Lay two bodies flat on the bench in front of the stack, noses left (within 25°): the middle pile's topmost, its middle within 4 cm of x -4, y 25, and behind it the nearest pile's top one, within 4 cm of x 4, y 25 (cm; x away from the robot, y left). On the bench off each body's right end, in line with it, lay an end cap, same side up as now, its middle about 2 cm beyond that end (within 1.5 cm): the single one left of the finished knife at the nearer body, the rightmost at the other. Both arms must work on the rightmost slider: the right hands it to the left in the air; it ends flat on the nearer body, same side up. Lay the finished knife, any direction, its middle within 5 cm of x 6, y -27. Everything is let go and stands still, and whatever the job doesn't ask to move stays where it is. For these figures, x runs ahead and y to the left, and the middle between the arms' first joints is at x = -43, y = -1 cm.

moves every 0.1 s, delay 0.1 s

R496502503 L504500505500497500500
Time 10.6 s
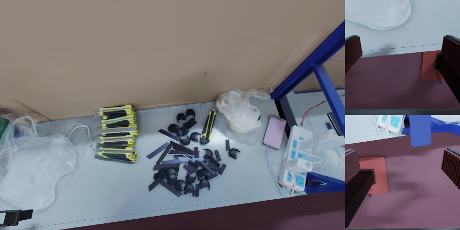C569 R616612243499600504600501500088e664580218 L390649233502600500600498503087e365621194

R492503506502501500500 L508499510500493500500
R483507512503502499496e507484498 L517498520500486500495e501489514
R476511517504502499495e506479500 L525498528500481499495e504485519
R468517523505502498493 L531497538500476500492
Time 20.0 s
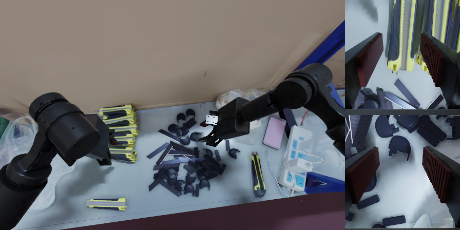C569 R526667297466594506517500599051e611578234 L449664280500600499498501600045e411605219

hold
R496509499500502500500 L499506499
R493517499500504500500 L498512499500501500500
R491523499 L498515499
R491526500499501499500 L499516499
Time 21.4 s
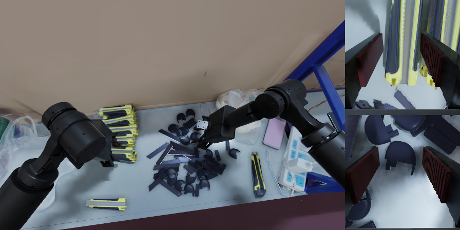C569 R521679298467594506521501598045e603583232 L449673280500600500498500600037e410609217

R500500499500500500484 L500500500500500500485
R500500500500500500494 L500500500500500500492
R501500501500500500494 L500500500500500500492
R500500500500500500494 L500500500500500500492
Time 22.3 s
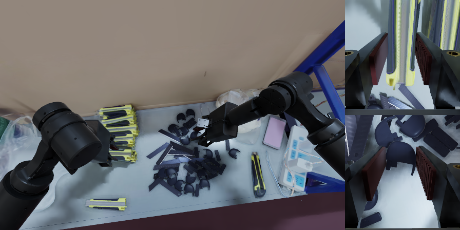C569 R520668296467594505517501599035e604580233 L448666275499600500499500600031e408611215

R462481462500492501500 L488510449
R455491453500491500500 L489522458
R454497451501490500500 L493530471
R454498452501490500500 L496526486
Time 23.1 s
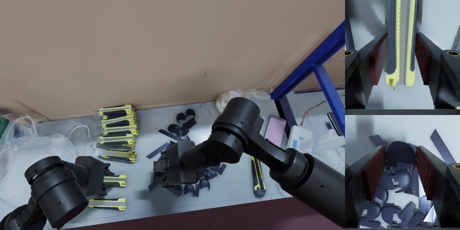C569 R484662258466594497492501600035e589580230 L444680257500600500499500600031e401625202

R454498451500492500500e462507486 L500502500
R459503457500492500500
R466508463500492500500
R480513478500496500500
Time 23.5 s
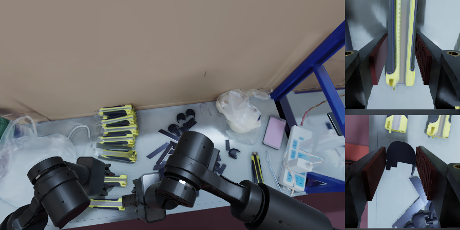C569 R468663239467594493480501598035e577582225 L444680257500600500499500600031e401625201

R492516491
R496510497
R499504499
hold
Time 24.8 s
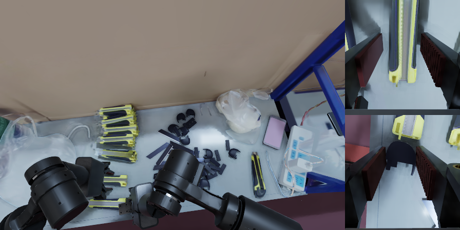C569 R465677237466594493479500598035e573588221 L443676257500600499499501600046e400624203

R501509500 L486456500499510485494
R500505500 L483458501499508485490
L485462500499507487495
L489472500500505491500
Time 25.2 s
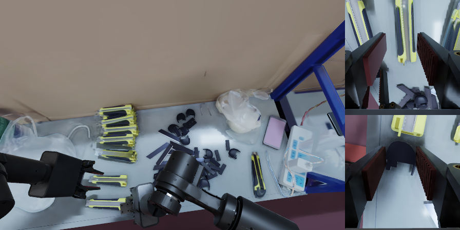C569 R466679237467594493480500598035e573589220 L438659256520598496514501599034e394622205

L492481501500503494500
L496491501
L499497501
L500500500
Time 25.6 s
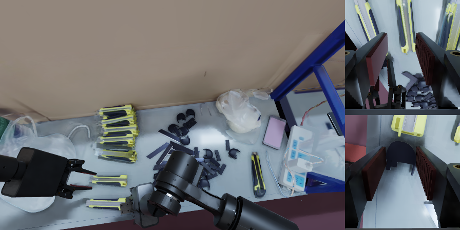C569 R466679237467594493480500598035e573589220 L436654256525597496517500599034e391620207

hold
hold
R500500500500500500517
R500500500500500500517
R500499500500500500513
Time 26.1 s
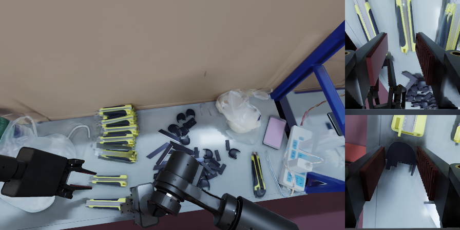C569 R466679237467594493480500598047e573589220 L436654256525597496517500599034e391620207

R500498500
R501487501500501500500
R503477502
R513468509499512499500
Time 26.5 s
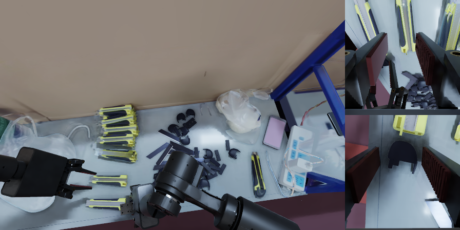C569 R466675237467594493480500598050e575587222 L436654256525597496517500599034e391620207

R523463515498522498500
R537470524499524498500
R547478529499527498500
R553488532499527497495
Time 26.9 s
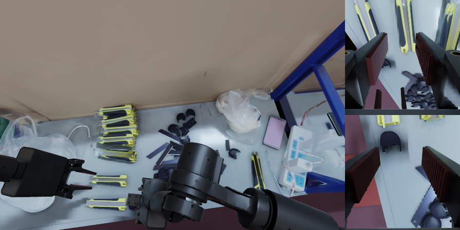C569 R479662246468595502520505598050e586583228 L436654256525597496517500599034e391620207

R555496534499527497495
R555499533499527497495e537504506
R555500532499526497500e533505503
R554500532499527497500
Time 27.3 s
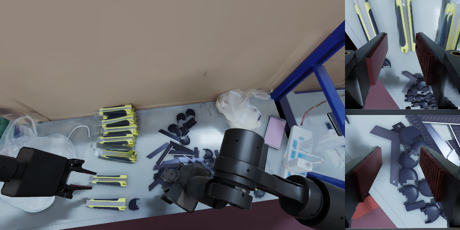C569 R502661259476596511558505581045e601582232 L436654256525597496517500599034e391620207

R554499532498527497500
R554499532498527498495
R554499531499528498495
R555500531499527497495
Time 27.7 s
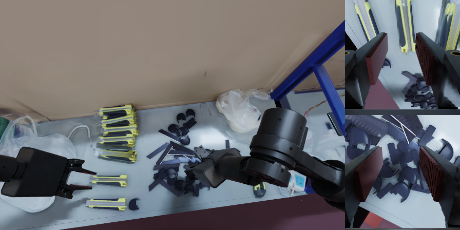C569 R524661273485598517587505550039e612581233 L436654256525597496517500599034e391620207

R554500531498527497500
R552500530498527497500
R550502529498525497500e510502499
R538511524498519498500e505508498
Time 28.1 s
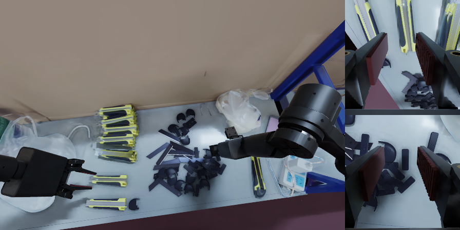C569 R545661286497598518599501513039e618581233 L436654256525597496517500599034e391620207

R527519518499515499500
R514519510499508499500
R506517505
R501509502
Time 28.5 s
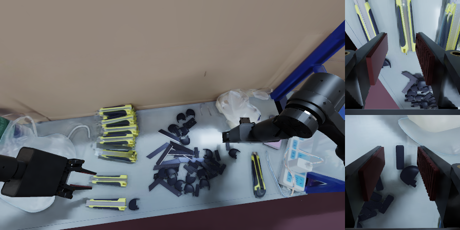C569 R553667292501599517600500499039e619583232 L436654256525597496517500599034e391620207

R500503500
hold
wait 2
R500503499501499500491
R500506499501499500491
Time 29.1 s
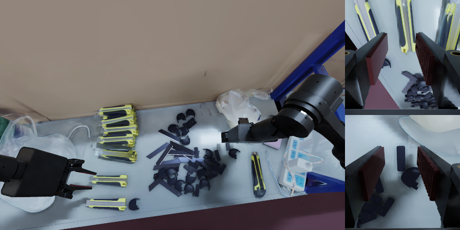C569 R553670292500599517600500499035e619584232 L436654256525597496517500599034e391620207

R500513499500499500491
R499519500
R500518501
R501516501
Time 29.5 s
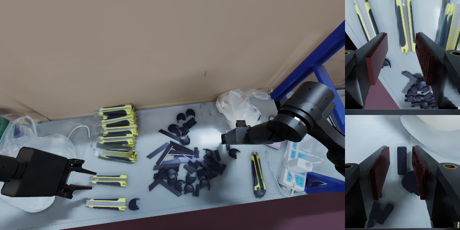C569 R552676292500599517600500500027e619586231 L436654256525597496517500599034e391620207

R500513501
R500511501
R500506501
hold
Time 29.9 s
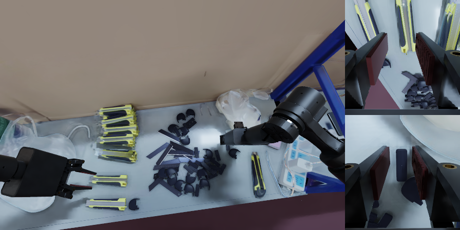C569 R553680293500599517600500500027e618588231 L436654256525597496517500599034e391620207

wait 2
R500501500
R500502499
R500501500500500500485
R500501500500500500485
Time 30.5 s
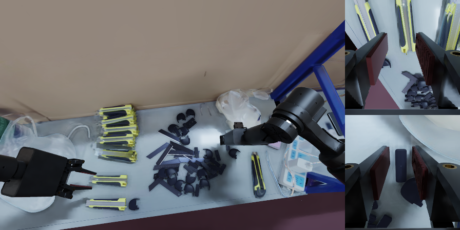C569 R553680293500599517600500500024e618589231 L436654256525597496517500599034e391620207

R500500500500500500491
hold
hold
hold
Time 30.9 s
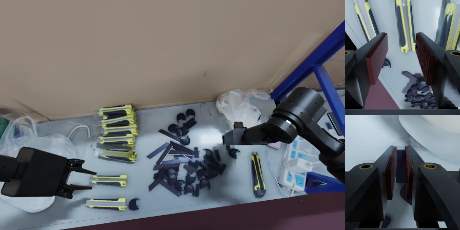C569 R553680293500598517600500500011e617588231 L436654256525597496517500599034e391620207

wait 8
R496492503
R493484505
R488471503499511502500
R486461500497522504500
R467468489496526505500
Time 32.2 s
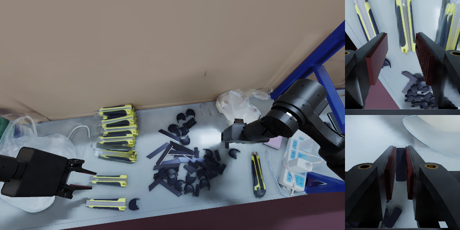C569 R549670293501599514599502483011e611585232 L436654256525597496517500599034e391620207

R451478478496529505500
R442489470496528505500
R440496468496528506500
R440499468496528506500
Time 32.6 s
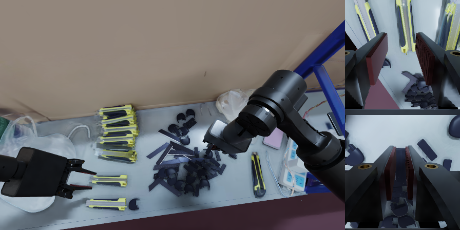C569 R527665282498600509580507440011e596584231 L436654256525597496517500599034e391620207

R442500467496528505500
R441499467496528505500 L506498498
R440499467496527505500e455505482 L513496496
R441499467496528505500e456504479 L521495495
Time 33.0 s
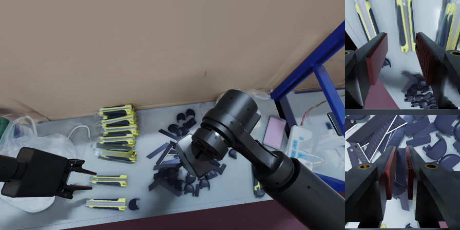C569 R504665268494600505544507410011e579585225 L438653255526597496516500599034e393620207

R440500466495528506500 L525494494
R444499468496526505500 L527494493
R447499469496525505500 L527494493
R457499476497520504500 L526498492
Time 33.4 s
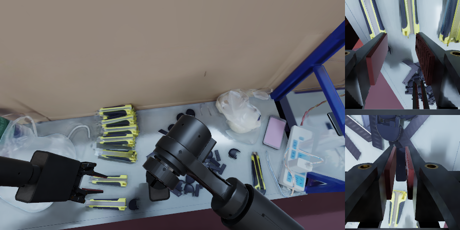C569 R480664254487599502501502400011e564585217 L449651253526597496516500599034e399620208

R468500481498515503500 L525502493
R479499488499509502500 L518507495
R488500493499504501500 L511511497
R495500497 L504508499
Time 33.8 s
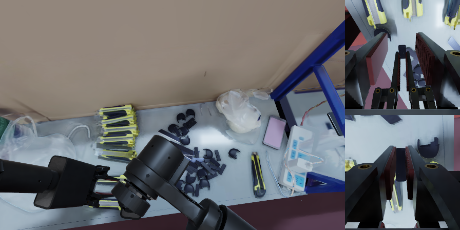C569 R471664249485599502486500401011e557583212 L457653251526597496517500599034e404620207

L501503499
hold
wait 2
L504504499
L509509498
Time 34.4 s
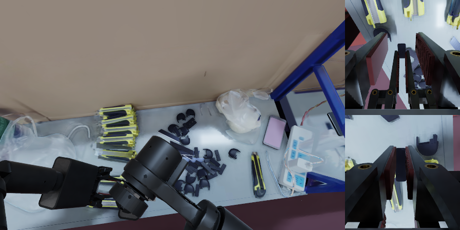C569 R471664248485599502485500401011e556583211 L457654251526597496516500599034e404622206

L512513497500500500495
L513516497500500500495
L510514497500500500495
L507511498
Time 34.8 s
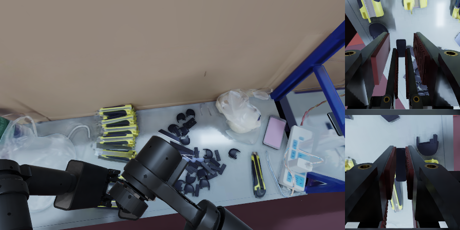C569 R471664248485599502485500401011e556583211 L462660250526597496516500599028e405624204

L504510499
L503510499
L502506499e494500500
L501502499e495498502
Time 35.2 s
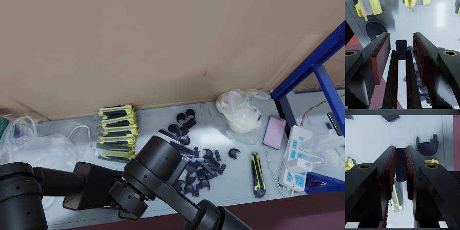C569 R471664248485599502485500401011e556583211 L464663249526596496517500599028e405625202

L499500500500500501482
L499500501500500500482
L500500501500500500491
hold
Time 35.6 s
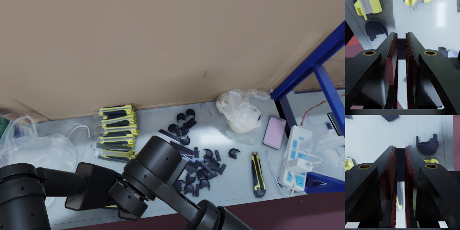C569 R470664248485599502485500401011e556583211 L464664250526597496516500599010e404625203

hold
hold
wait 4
R500500500500500500521
R500499500500500500521
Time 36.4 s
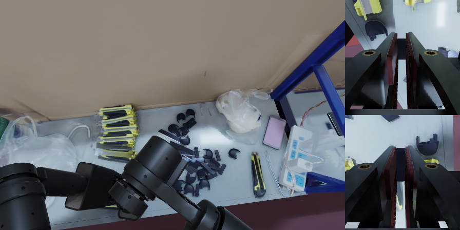C569 R470664248485599502485500401016e556583211 L464664250525597496516500599010e404625203

R501499500500500500515
R503499500
R514497499 L498500499500504499500
R523495498 L495500498499509499500
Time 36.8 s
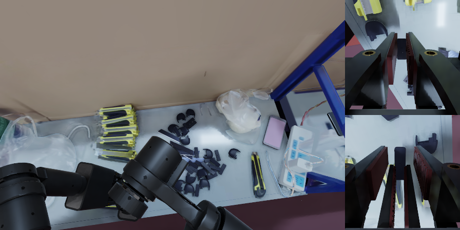C569 R472663248484599502485499401031e559584213 L464664249526597495519500598010e404624203

R533496503502487497500 L490501497498515499500
R540497507503474495500 L488501496498521498500
R544498512503468494505 L483501495497528497500
R545498515503465493505 L479502494496533497500
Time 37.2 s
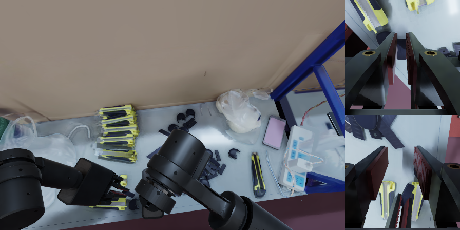C569 R487662250489599501520503402031e569588219 L459664247525595484551501586010e400621207

R546498516504465493507 L478503495496534498500
R547499516504465493505 L478504495496534498500
R546497517504465493506 L481506495496534497500
R547498516504465493505 L483509496496533497500
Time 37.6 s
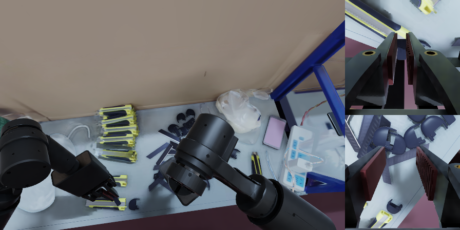C569 R506661257498600503570504428037e581587225 L450667244516593467589501546010e398614213

R547498515505465494506 L487509497497528499500
R547499516505465494500 L490509498497523499500
R547499516506464497506e554506508 L494507498498516499500
R547499516507464501500e567508505 L497504499499509500500
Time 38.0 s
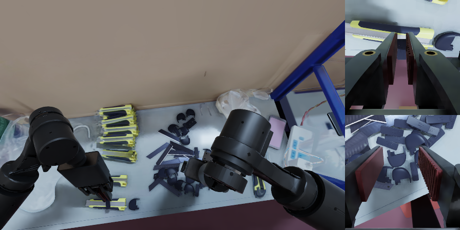C569 R525660264501599512598501478042e599586230 L445670243505591459599500512010e400610216

R549499516508465502506 L499502500499505500500
R548499515508465502500
R549499515508465502506
R551499516508465501500
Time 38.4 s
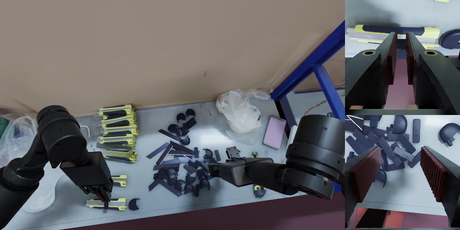C569 R543660270488597520593505535048e628585229 L445671243503591458600500507010e401609217

R549501516507466501506
R546503515507467502500
R534510512505476501500
R524517510503485501500
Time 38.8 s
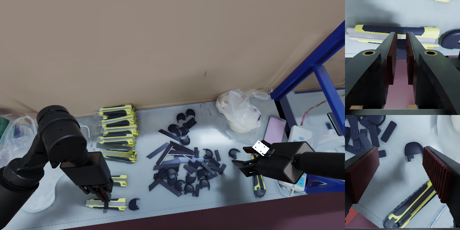C569 R560661277475595521565501576052e651581223 L445671243503591458600500507010e401609217

R509518506501492501500
R503517504e498514497
R499509502e497511499
R499504499
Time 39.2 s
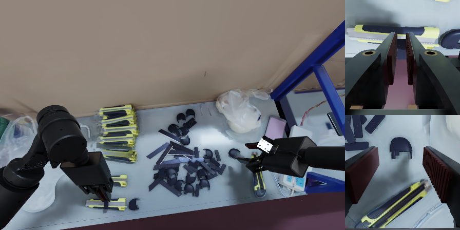C569 R561667279472594520560501580052e655582220 L445671243503591458600500507010e401609217

hold
hold
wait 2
R498508502 L501505499
R496516505500498500500 L502510498
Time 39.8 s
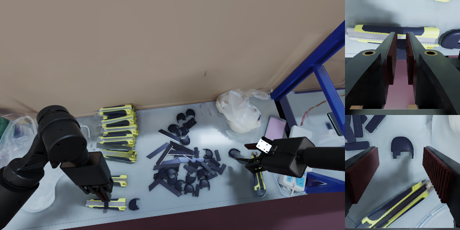C569 R561667279472594520560501580052e655584220 L445671243503591458600500507010e401609217

R493522506 L501511498
R492526506 L500510498
R493522503 L500509499
R495516502 L500508500
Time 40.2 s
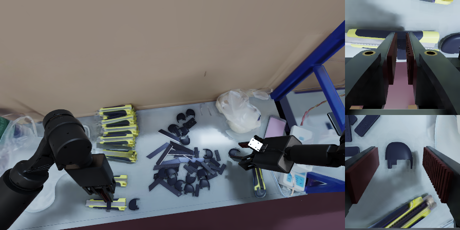C569 R558676282472594519558501581052e651588221 L446675242503591458600500507010e401610216

R497508501 L500504500
R499502500
hold
hold
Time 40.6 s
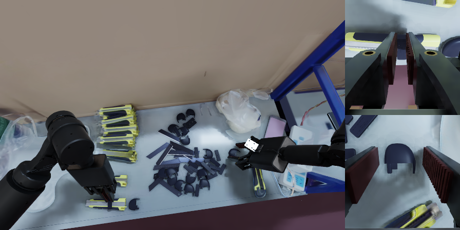C569 R557679282472594519558501581052e650590221 L446676242503591458600500507010e401610216

R500501500500500500476 L500500500500500500517
R500502500500500500476 L500500500500500500517
R500501500500500500484 L500499500500500500512
R500501500500500500494 L500498500
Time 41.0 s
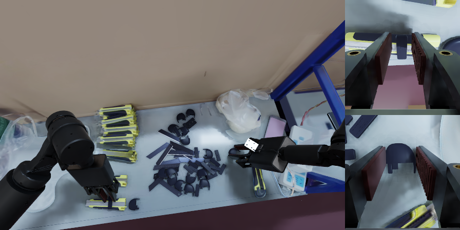C569 R557679283472594519558501581035e650591220 L446676242503591458600500507025e401610216

R500501500500500500494 L498488504
R500501499500500500494 L496479508
R501491499500500500504 L484471506
R501482500 L473466503
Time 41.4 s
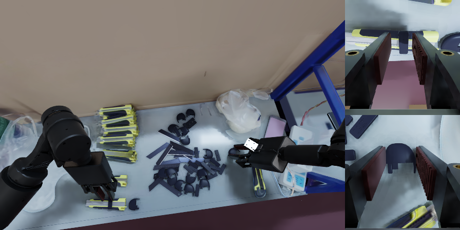C569 R557679282472594519558501581035e650589221 L443669244502591458600500506025e399608217

R497469499500495500500 L463466500
R491458499500491500500 L458468497
R468467494500491500500 L462473496
R446481488501490500500 L469478497
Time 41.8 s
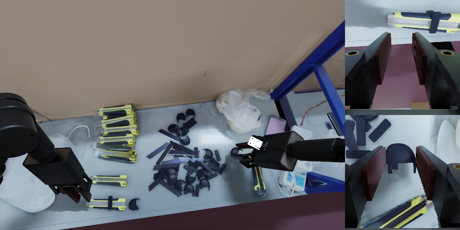C569 R553665282471594517551500586035e645586224 L427656242502591458600500506025e391606218

R435490483501489501500 L479485498
R433495482500489501500 L486490499
R432497482500489500500e443514510 L493495500e488494501
R433497483500490500500e441512507 L498499500e490493501
